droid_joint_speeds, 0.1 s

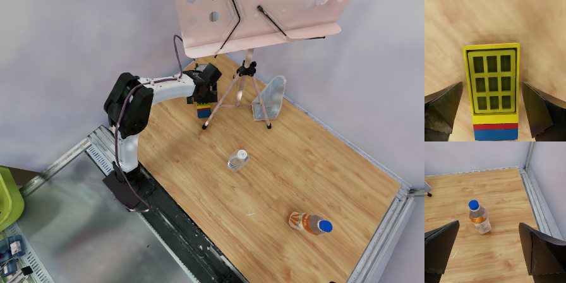R joints -4 27 60 -43 2 4, 191 -323 346, 98 -10 -17, -11 -99 -5, 85. L joints 0 120 85 -31 -24 -41, 462 358 26, 37 41 -84, 73 -68 -1, 85. Camera 151 -2 750, 24 23 -94, 69 -73 0

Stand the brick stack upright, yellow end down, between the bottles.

[-0.13, -0.01, -0.02, 0.01, -0.14, -0.04, 0.00, 0.00, 0.00, -0.01, 0.01, 0.00, 0.00, 0.00]
